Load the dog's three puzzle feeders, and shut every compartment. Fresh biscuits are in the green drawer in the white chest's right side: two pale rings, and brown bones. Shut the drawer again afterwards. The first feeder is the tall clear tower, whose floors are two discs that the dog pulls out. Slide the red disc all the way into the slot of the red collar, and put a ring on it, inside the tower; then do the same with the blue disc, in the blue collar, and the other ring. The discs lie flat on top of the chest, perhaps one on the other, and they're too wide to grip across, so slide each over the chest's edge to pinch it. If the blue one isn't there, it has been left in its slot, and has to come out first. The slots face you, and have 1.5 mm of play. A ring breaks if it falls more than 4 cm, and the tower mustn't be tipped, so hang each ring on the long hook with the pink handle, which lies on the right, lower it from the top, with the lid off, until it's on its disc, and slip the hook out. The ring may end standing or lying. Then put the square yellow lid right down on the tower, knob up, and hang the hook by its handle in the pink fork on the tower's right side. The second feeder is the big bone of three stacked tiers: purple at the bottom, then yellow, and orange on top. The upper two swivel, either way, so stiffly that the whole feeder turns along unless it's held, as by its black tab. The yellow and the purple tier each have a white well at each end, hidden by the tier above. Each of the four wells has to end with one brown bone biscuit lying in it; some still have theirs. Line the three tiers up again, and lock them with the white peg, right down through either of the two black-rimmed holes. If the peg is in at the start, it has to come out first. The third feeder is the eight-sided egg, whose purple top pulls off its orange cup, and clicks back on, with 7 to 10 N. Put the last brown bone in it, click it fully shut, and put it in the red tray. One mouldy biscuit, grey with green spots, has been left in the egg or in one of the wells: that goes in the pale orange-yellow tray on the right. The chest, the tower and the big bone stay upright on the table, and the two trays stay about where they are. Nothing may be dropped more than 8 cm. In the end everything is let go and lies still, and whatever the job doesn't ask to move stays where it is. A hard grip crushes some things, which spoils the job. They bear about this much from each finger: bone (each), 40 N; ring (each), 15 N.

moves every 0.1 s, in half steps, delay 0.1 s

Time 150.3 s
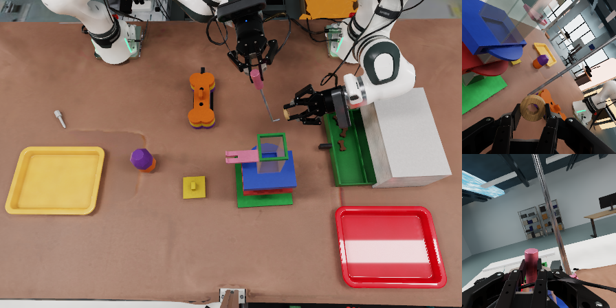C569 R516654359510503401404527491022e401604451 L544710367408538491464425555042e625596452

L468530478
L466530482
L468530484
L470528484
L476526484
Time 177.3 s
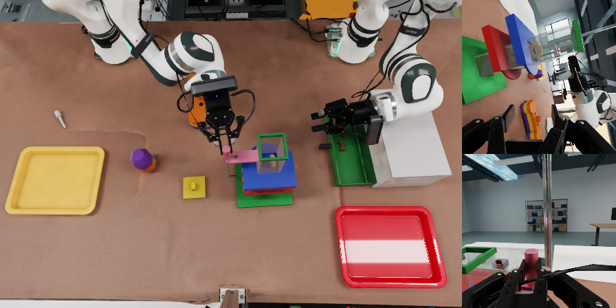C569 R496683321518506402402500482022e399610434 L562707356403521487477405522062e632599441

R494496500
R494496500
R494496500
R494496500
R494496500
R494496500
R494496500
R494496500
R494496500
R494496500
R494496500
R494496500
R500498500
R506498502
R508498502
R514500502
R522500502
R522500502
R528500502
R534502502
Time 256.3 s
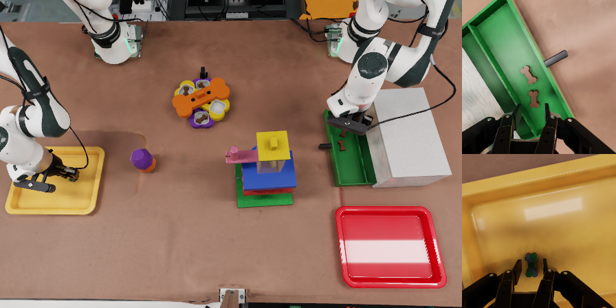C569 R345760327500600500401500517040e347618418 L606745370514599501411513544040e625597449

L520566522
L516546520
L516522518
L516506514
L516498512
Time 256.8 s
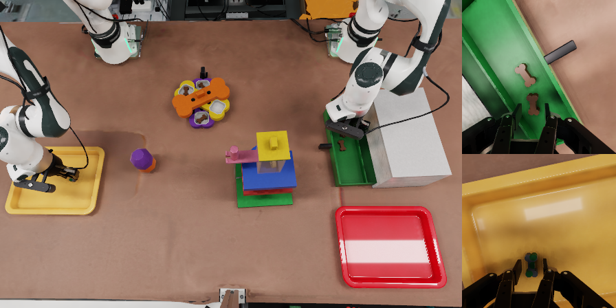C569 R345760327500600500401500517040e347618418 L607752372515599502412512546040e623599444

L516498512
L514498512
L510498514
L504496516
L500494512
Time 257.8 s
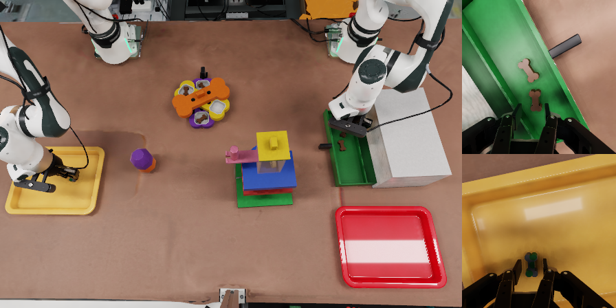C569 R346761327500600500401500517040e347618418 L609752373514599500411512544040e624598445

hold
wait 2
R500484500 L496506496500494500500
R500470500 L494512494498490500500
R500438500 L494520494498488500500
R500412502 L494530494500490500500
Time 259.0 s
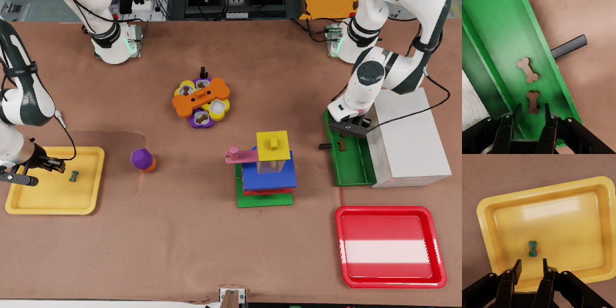C569 R346732329497600502401497511040e353607430 L608756374513599501408512538040e623599443

R588396517510438494500 L502526488
R596438515512430492500 L502520486
R598464511512428490500 L502516484
R600482507514428488500 L502516484
R600490505514428486500 L502516484
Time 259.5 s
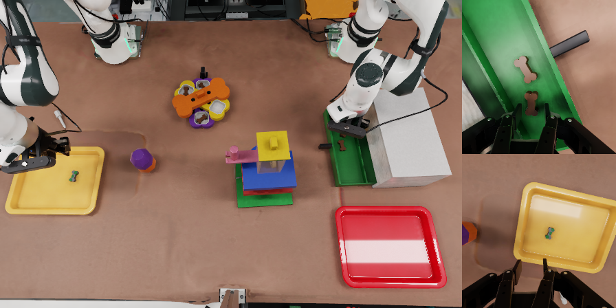C569 R362718335495600508405498469040e360601438 L608757374513599501408512538040e622600441

R600490503514428486500 L502516486500500498477
R602490501514426486500 L502514488500502498477
R602492499514426484540 L500510490500502498478
R602494497514426484540 L498504494500500500494
R600496495514426482539
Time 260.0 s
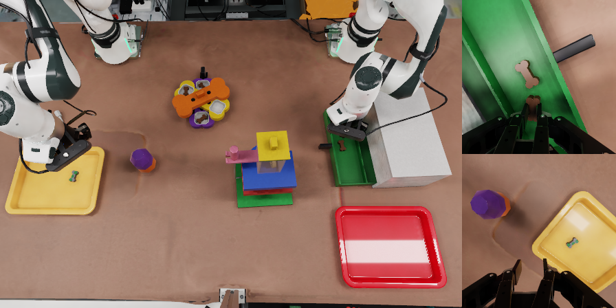C569 R381716341494598516432508427060e364602438 L609759372514599500409513539018e622601439

R602500493516426482526
R600502493516426480513 L498486504
R602504491518426480500 L498470504
R596504489516432480500 L498436504
R590504485516438480500 L500400506
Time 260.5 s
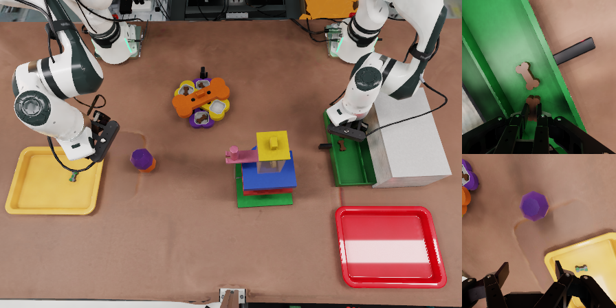C569 R398715346492597523471520406079e365603435 L609757371515599500409513539018e623600442

R576504481514448480500 L470364514500496502500
R564504479512456482500e499530448 L440338527500496504500
R546506475508472484500e499526456 L383362547502490508500
R530506474506482488500 L339396564502486510500
R520504474504490490500 L313434570504482510500
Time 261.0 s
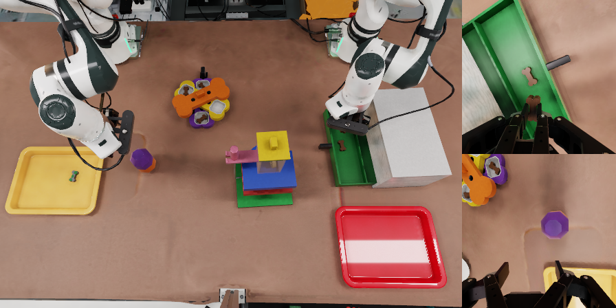C569 R405715347492596526492525404079e366605431 L593737373513599500407512533018e624597452

R516504474504494492500 L305460570506482510500
R516504474504496492500 L307472564506480508500
R518504474502496492500 L309476558508480508500
R518506476502498492500 L309482552508478506500
R514504480502498494500 L307484550510478506500
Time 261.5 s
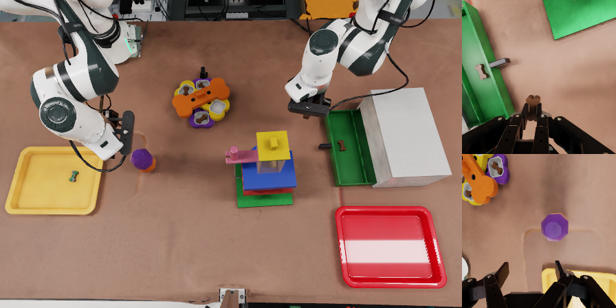C569 R406716345494596527494527404079e366606429 L557733383508600500403508522018e617598453

R508500488 L305486548510480506500
R504496494 L303488548512480506500
R500494498 L303488546512480506500
R498494502 L300490544512480506500
R498496504 L298490542512480506500
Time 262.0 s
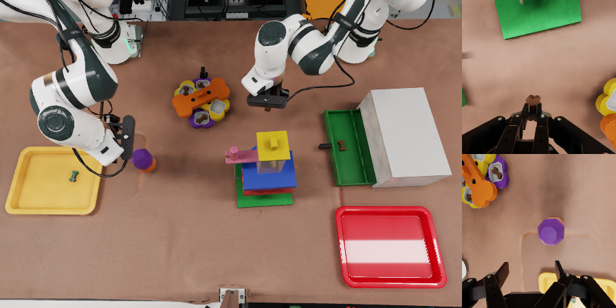C569 R407716343496596528495528404079e365608427 L522732389504600502400504509018e603604445

R498498506 L298492544512480506500
R498498506 L302496542512480506500
R496498504 L308500542514480506500
R496498504 L352528536512486504500
R496498504 L392554529512490504500
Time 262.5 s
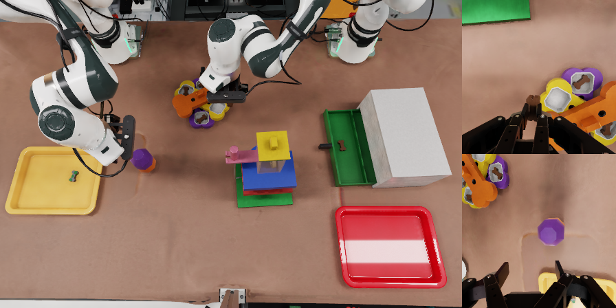C569 R408716344496596528495528404079e365608427 L490735394500600504400500498018e587616438

R496498504 L438572521510494502500
R496498504 L468576514510496502500
R496498504 L480544510506498502500
R496498504 L486512510506498504500
R496498504 L486484510
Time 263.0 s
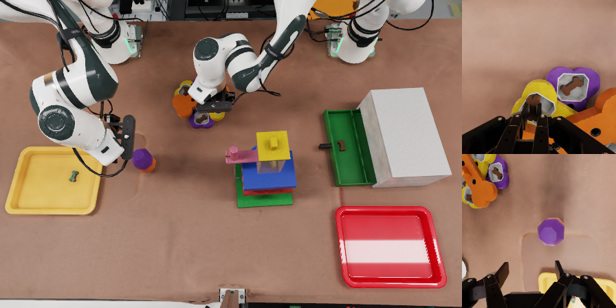C569 R408716344495596528495527404079e366608427 L485749395501600507400501496018e579624435

R496500504 L488474512
L492478514
L492480514
L494480514
L496482514
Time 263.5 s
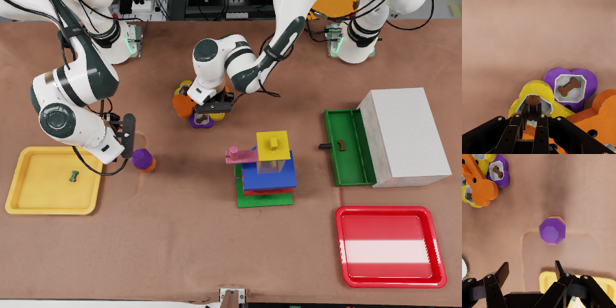C569 R407716344494596528495527404079e366607428 L484748395499600508400500495018e579625434

L500484512
L504488508
L508492506
L510496504
R504500498 L510500504
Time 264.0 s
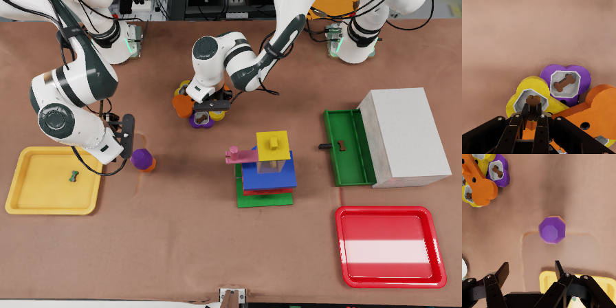C569 R407716344495596528495527404079e366607428 L483746396498600509400499495018e579624435

R504500498 L510502502
L508502502
L506502502
L504500500
hold
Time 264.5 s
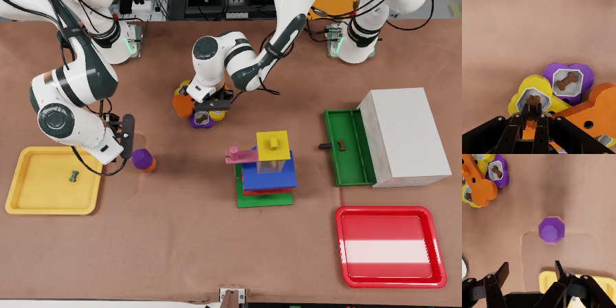C569 R407716344495596527495527404079e366607428 L484746397499600509400499495018e580624435

hold
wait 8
L498506502
L500512504
L500518504
L498522504
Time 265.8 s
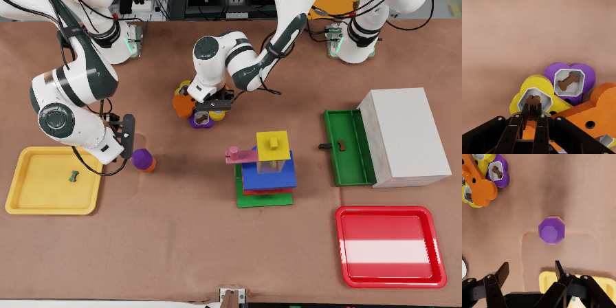C569 R407716344495596527495527404079e366607428 L485747397499600509400500495017e580624435

L496526502
L494528500
L492530498
L490534496
L488530496
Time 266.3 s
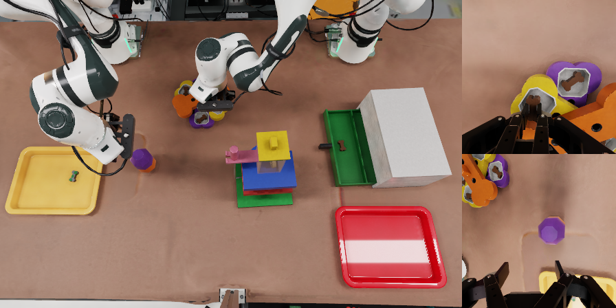C569 R407716344495596527495527404079e366607428 L486750398499600509400500495017e580624435

L486526496
L486520496
L486516496
L486516496498502500511
L486516496498502500511
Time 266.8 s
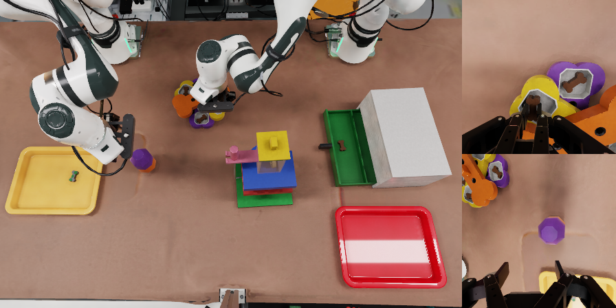C569 R407716344495596527495527404079e366607428 L486751398499600509400499495023e579625434

L486514496498502500510
L488512496
L492510494
L494504492
L496500492
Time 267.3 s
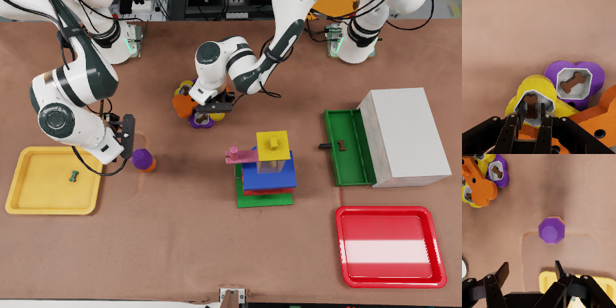C569 R407716344495596527495527404079e366607428 L484753398499600510400499496028e578626434

L500496494
L502494496
L504496500
L504496502
L504498502
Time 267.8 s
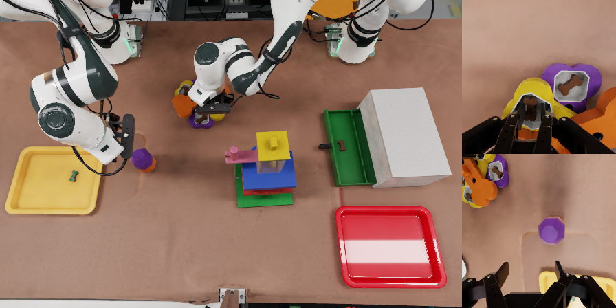C569 R407716344495596527495527404079e366607428 L483753397499600508400499496028e578627434

L504498502
L504498502
L504482502
L504464502
R508502508 L504440502
R516504516498498498500 L504418502
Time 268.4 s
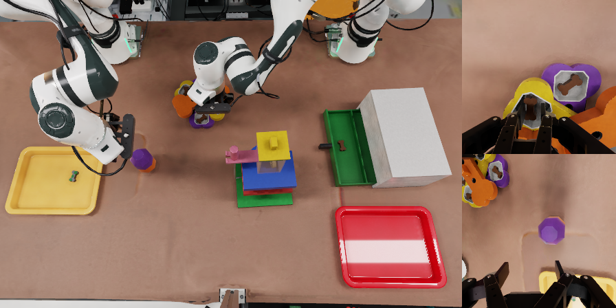C569 R407715344495596527495527404079e366607428 L483751397499600508400499497028e578625435

R534510536496492496500 L504392514498498500500
R549514553494488496500 L504374524494498500500
R567516581490482496500 L493394574474498500500
R575516603486476496500 L483422620456500501500
R587516627482470496500 L478460666440500499500
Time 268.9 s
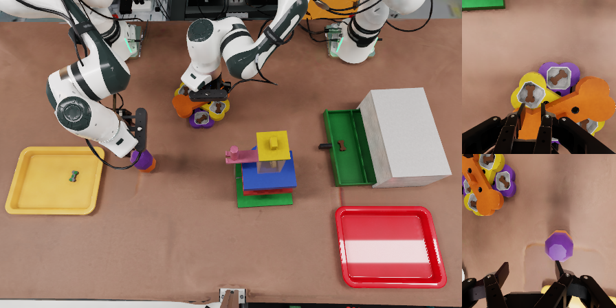C569 R423720354499597525504525403079e370604433 L479732404501600493400500497028e581618445

R592518641478466496500 L474484690434502501500
R592520649476464498500 L476496690432502503500
R590520647474462500500 L476498678432502505500
R590522643474462502500 L478498664434502503522
R592522637472460500500 L476500654434502501522
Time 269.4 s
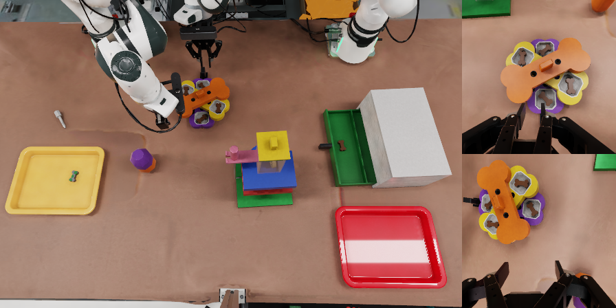C569 R445725380501599516522516404079e378599447 L473730438500588452400500500029e577616465

R594522631474460500500 L467526624438500501521
R595522625474462498500 L457552599444500501508
R581534603476468500500 L460582540462500500500
R569548581480476500500 L468602492480498500500
R536566542484484502500 L477604454492496500500
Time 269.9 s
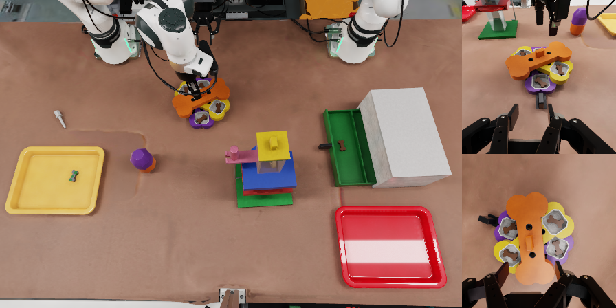C569 R465731404500600503542503409079e384597456 L470736458498567426400500503050e569624481

R520582518494490498500 L485594438
R514568506502494496500 L486562458
R512550502508496494500 L488538482506500502500
R514528500506496496500 L490520500506502502500
R514510496 L492512508506502502500
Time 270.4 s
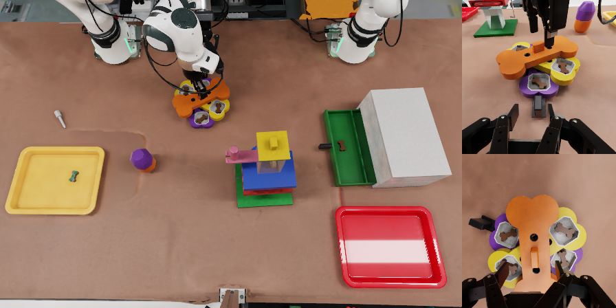C569 R465742407500600502544502410079e384600446 L468746449501565424400501500050e563632481

R514498494496494500500 L494514510506502502500
R514494492494494500500 L496514510506502502500
R510496494 L500514508
R504498496 L502514504
R500502496 L504512502
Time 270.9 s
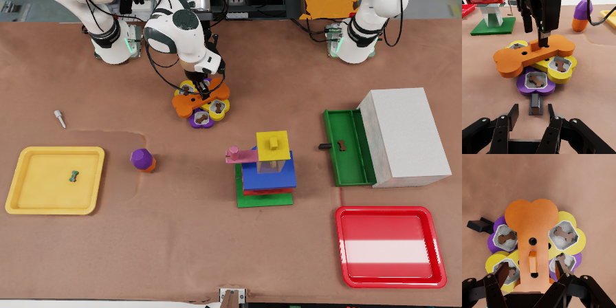C569 R467741407500600500547500412079e384600444 L467746450499566425400500501050e563632481

R498502496 L506508498
L504504498
L504502498
hold
hold
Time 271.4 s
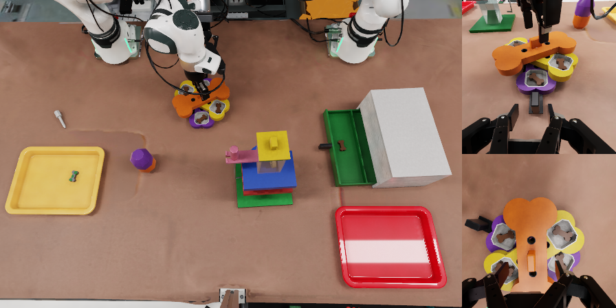C569 R467741406500600499547500412079e384600444 L467748450500567426400500501050e563633480

hold
L502496500
L502496500
L500496500
L502496500
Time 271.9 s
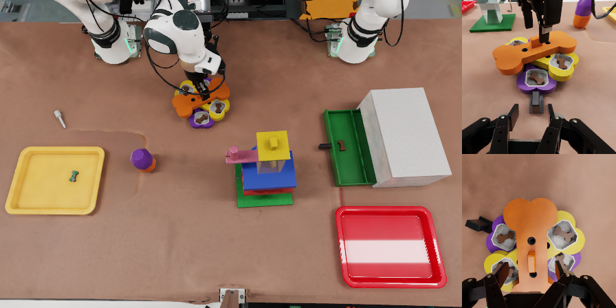C569 R467742406500600500547500412079e384601443 L468748450500567426400500501050e563633480

L502496500
L502496500
L502496500
L502496500
L502496500
L502496500
R498516502 L500504492
R500532502 L500514482
R500546504 L498526470
R504554506 L498534460
R508548506504502496500 L496538458
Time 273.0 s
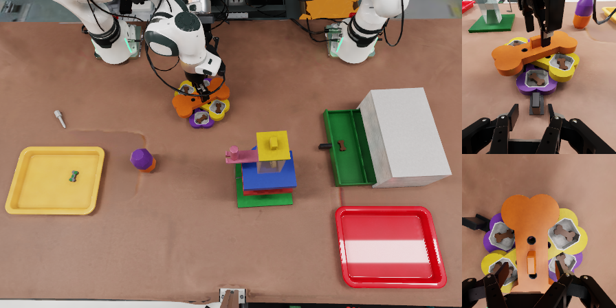C569 R466747407498600499547500412079e384603439 L468750447499567426400500501050e562633479

R510538504504502496500 L494538462
R510522502 L492534472
R510510498 L490532480
R508502498 L490524488
R506498498 L488520492
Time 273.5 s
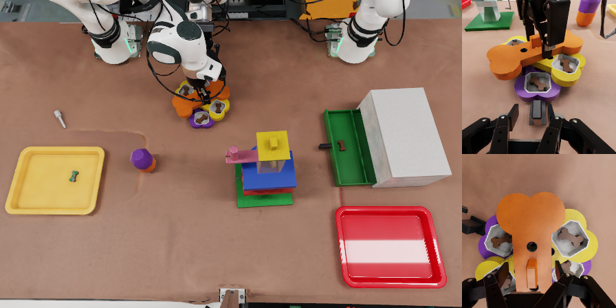C569 R467751407499600501547501412079e385605434 L469753443500567426400500501050e562634478

R504498498 L488516492
L488514492
R502500498498500498460 L488514492
R500500498498500498460 L488514494
R498500498498500500460 L488514494
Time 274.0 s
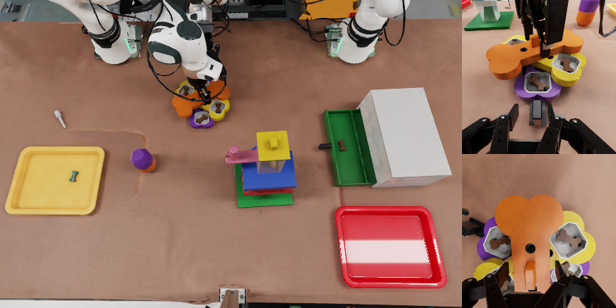C569 R468751407500600500547500412062e385605434 L469754442500567426400500501050e561635478

R496500500500500500460 L488512496
R496500500500500500460 L488506498
R496500500500500500460 L490502500
R496500500500500500460 L494498500
hold
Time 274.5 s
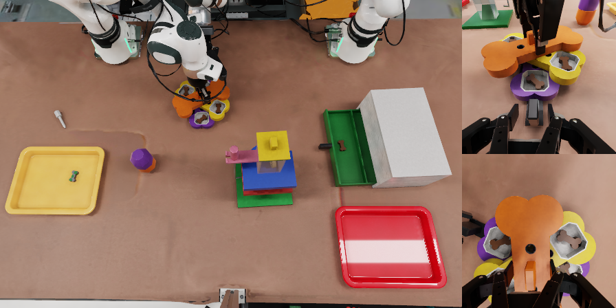C569 R468751407500600500547500411061e385605434 L467756442499567426400500501050e560636478

L502496500
L504496500
L506498500
L506498500500498498460
L506498500500498498460
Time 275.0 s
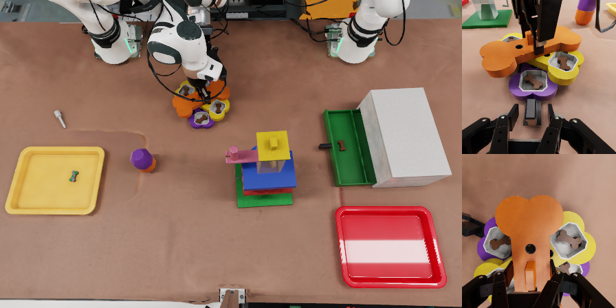C569 R468751407500600500547500411061e385605434 L467755442499567426400499501049e560637478

L506498500500498498460
L504498500500498498468
L502498502500500498483
L502498502500500498483
L502498502500500498483
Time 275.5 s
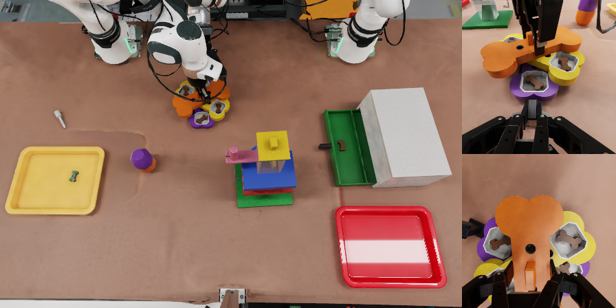C569 R468751407500600500547500411061e385605434 L467755442500567425400500500017e560637478

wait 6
R496496500500504500490
R496494500500506500490
R496494500500516500490
R496494500500524500490
R496494500500536500490
R496494500500546500490
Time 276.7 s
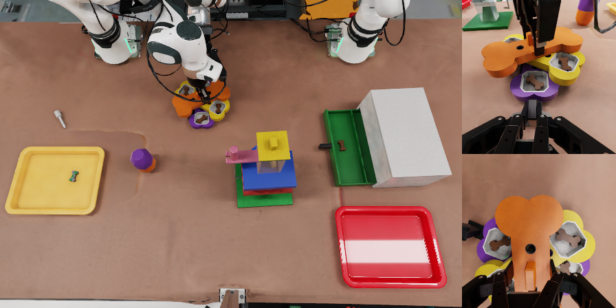C569 R468751407500600500540500408061e386605434 L467755442500566425400501501017e560637478

R496494500500552500490
R496494502500554502490
R496494502500554502490
R496494502500556502490
R496494502500556502490
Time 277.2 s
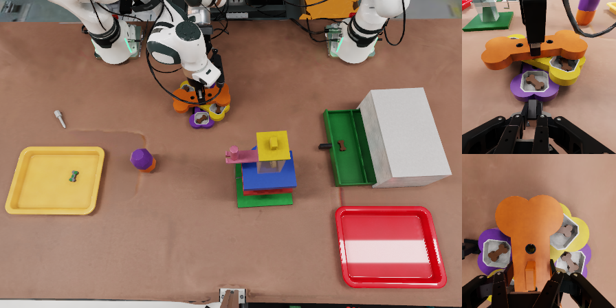C569 R468751407500600501506500400061e386605436 L468755442501566425400502501017e560637478

R496494502500556502490
R496494502500556500490
R496494504500556500490
R496494504500556500490
R496494504500556502490
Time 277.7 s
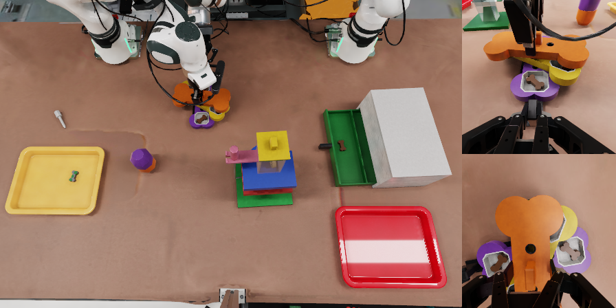C569 R468751406501600500473501404061e388604437 L468755442501567425400502500017e560637478

R496494504500550502490
R496494504500544502490
R496494504500534502490
R496494506500528502490
R496494506500518502490
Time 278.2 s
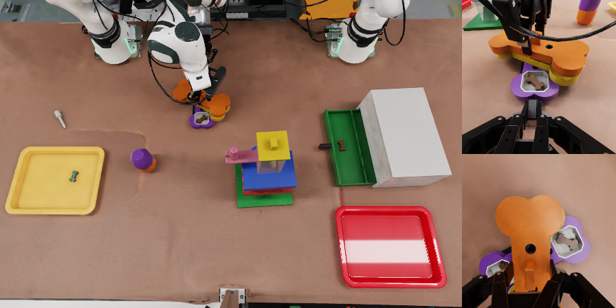C569 R468751406500600500454500411061e388604438 L468755442501567425400501500017e560637478

R496494506500512500490
R496494506500508500490
R496494506500508500490
R496494506500508502490
R496494506
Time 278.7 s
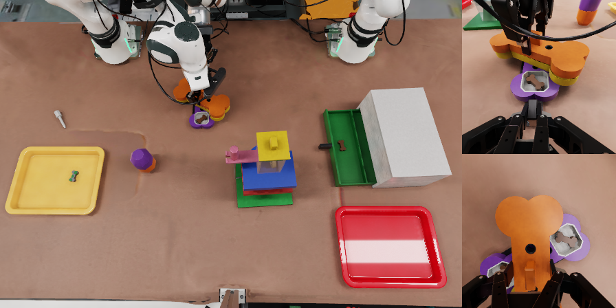C569 R468751406501600500450500413061e388604439 L467755442501567425400501500017e560637478

R496494504500504502517
R496494504500502502517
R498494502500502502517
R500494502500500502514 L502500496
R500496502 L504500496
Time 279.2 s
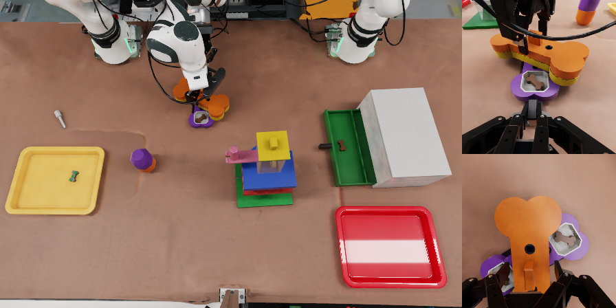C569 R467750407501600500448500414078e388603440 L467755443500567426400500500017e560637478

R498498504 L504500496
L504500496
L504500496
L504500496
L504500496
